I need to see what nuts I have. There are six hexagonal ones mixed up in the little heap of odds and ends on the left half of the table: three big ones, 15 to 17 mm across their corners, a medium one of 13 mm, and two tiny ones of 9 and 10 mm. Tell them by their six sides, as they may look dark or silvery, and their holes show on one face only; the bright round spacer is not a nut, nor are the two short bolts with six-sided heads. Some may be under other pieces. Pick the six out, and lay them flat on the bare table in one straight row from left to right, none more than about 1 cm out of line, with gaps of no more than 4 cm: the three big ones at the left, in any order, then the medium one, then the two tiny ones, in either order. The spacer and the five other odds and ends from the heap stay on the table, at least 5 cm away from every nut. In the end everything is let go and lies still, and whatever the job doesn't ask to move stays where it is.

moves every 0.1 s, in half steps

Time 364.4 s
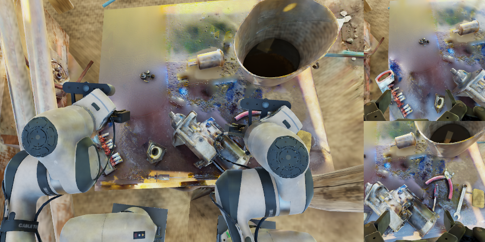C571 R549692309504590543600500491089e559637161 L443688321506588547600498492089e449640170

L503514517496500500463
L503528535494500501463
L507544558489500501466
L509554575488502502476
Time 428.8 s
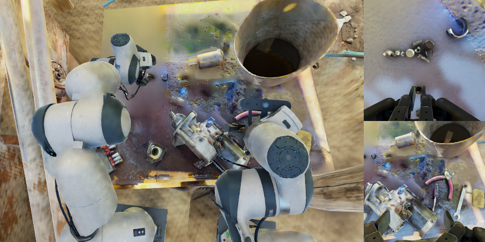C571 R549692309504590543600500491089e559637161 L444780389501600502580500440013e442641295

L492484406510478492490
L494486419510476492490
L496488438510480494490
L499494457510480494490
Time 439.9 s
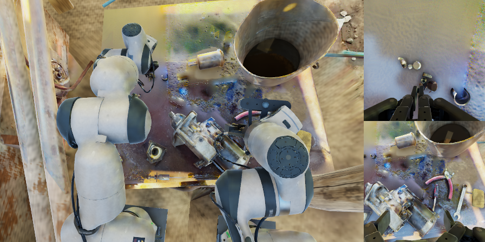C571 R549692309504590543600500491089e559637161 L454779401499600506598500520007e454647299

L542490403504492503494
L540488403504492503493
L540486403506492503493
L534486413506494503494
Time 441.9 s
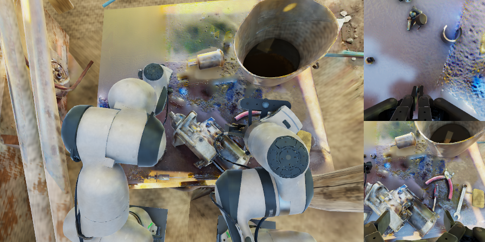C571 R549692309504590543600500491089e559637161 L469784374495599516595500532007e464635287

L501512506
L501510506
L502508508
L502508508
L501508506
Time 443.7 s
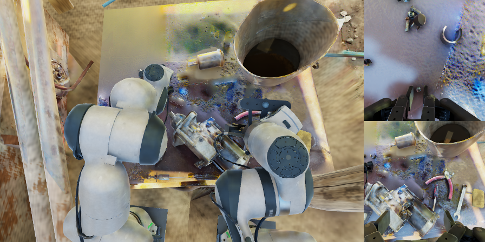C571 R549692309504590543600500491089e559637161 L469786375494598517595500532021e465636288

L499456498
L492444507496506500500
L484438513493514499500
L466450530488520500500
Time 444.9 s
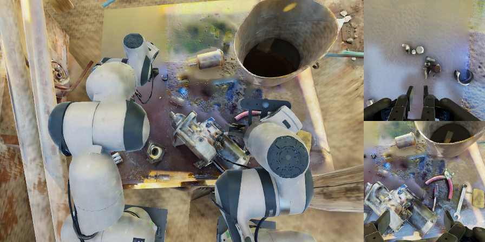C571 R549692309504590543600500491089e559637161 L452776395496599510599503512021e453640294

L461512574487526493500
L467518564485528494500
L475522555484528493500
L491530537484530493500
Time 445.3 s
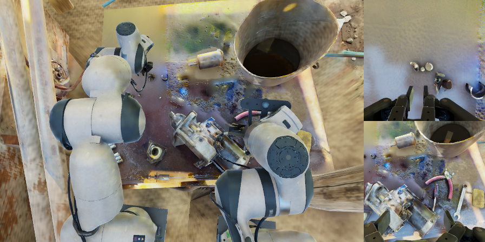C571 R549692309504590543600500491089e559637161 L445777404497600505600503501021e450647300

L502536524486530492500
L509538516489524492500
L509538511493516495500
L508534507494512494500
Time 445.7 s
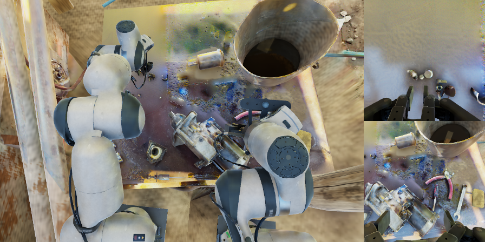C571 R549692309504590543600500491089e559637161 L445782406498600502600502493021e448653303

L506532503495510496500
L504524500495508496500
L504518495495508496500
L503512496497508495500
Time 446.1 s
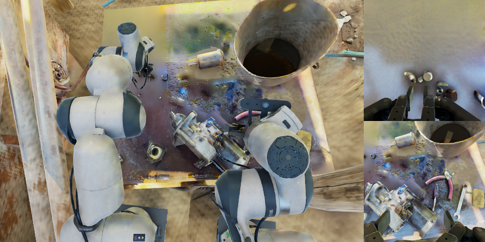C571 R549692309504590543600500491089e559637161 L446786406498600501600502493021e449655305

L503508498497508495500
L504504503497508495500
L505504509497506495500
L505504513497506495500
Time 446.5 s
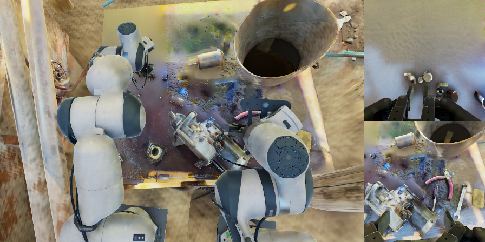C571 R549692309504590543600500491089e559637161 L446786407498600501600502492021e449656305

L505504513497506495500
L507506512497506495500
L507506512495506496500
L507506512495506496500
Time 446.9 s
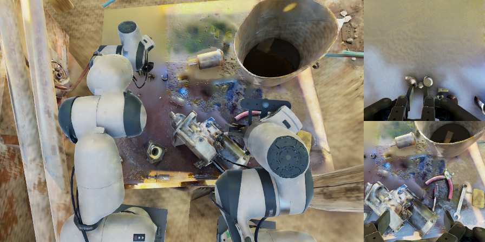C571 R549692309504590543600500491089e559637161 L446786409498600502600502492021e449657306

L507504512495506496500
L507506508495506496500
L506506503495506496500
L506506499495506496500
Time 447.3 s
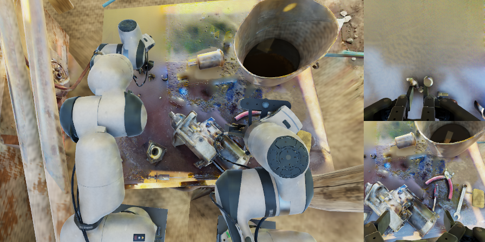C571 R549692309504590543600500491089e559637161 L446786411498600502600502492021e449659306

L507506496494506494500
L507504496494506494500
L507504496494506494500
L503504498495506496500
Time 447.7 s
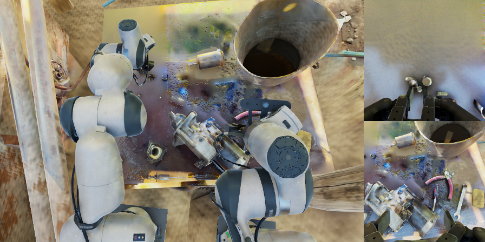C571 R549692309504590543600500491089e559637161 L446786410498600501600502491021e448659306

L502502499
hold
hold
L504500500
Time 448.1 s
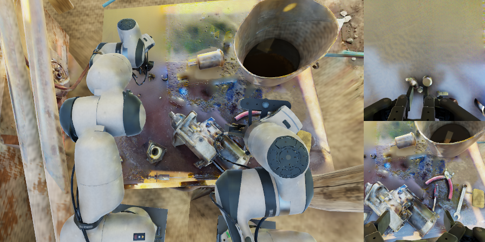C571 R549692309504590543600500491089e559637161 L446787410499600500599501489021e448660307

L504500500
L504500500
hold
hold
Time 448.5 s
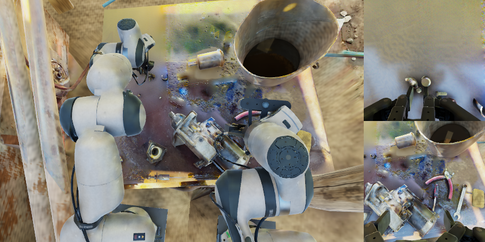C571 R549692309504590543600500491089e559637161 L446787410500600500599500489021e448660307

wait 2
L499500498
L500500496
L500500496500500500479
L500500496500500500479
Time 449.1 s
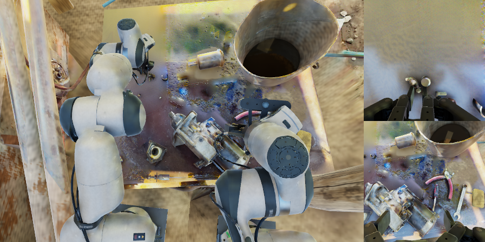C571 R549692309504590543600500491089e559637161 L447787410500600500599500489014e448660307

L500500496500500500482
L500500496500500500492
L500500496501500502493
L500500496501500502493
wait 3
L498500497
L498492497
L498486497
L496470497
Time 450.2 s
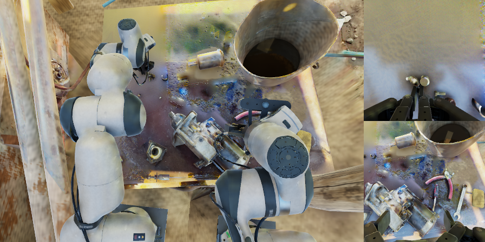C571 R549692309504590543600500491089e559637161 L447786410500600499599500489008e448660307

L496456497
L497444499
L496440497
L502450478498502501493
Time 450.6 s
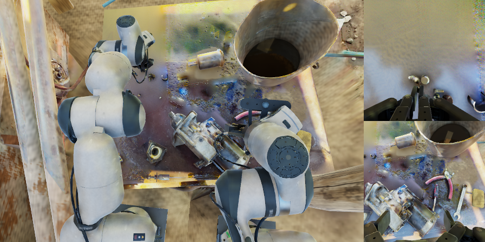C571 R549692309504590543600500491089e559637161 L447781411500600501599500489008e448657305

L508464461497506499493
L518476433496508500493
L528482414498510501493
L526484419500510500493
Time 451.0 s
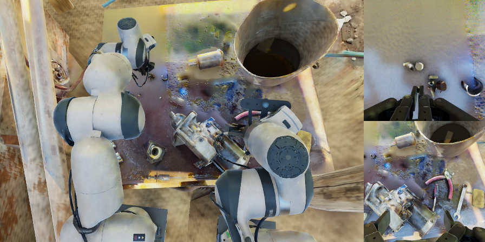C571 R549692309504590543600500491089e559637161 L450780404500600499599500486008e449651302

L529482413500510500493
L530480410503510501493
L531478407503508501493
L534478404503510501493
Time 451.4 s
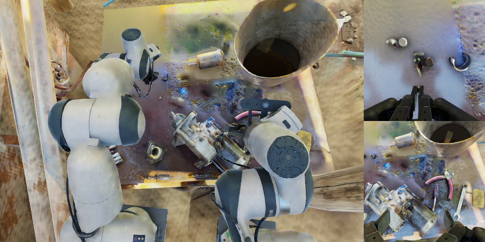C571 R549692309504590543600500491089e559637161 L454780393500600498599499483008e450644297

L532478405503510501493
L527478416503510501493
L521484431505512502493
L517488445505512502493
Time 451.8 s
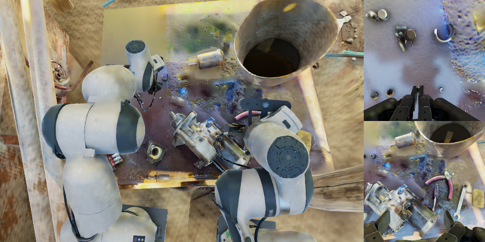C571 R549692309504590543600500491089e559637161 L459780379501600498598499479008e452637291

L510490465505510502493
L505496484504512503493
L502502499504512503493
L499506507505510502493
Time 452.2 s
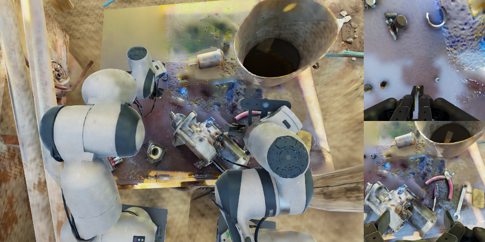C571 R549692309504590543600500491089e559637161 L460782374500600498597499475008e452635289

L501510511505508502493
L502512512504506500493
L502514515503506501493
L502518520
